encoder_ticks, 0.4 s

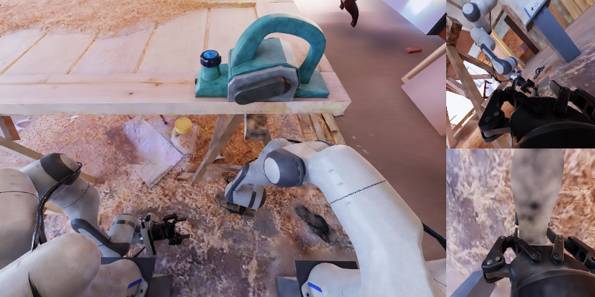R joints 19 88 10 -96 34 175 99, 349 -101 56, -21 17 -96, 89 -38 -26, 76. L joints 41 94 -5 -110 -58 102 61, 207 173 239, 12 -99 8, -69 -15 -71, 88. Camera 58 -1 1151, 55 1 -84, 1 -100 -1
2264,3049,2166,950,2435,4034,3171,76,2518,3123,1991,801,1383,3211,2744,88

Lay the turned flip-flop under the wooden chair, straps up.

2168,3011,2231,907,2506,3940,3225,36,2511,3123,1994,802,1379,3208,2746,88
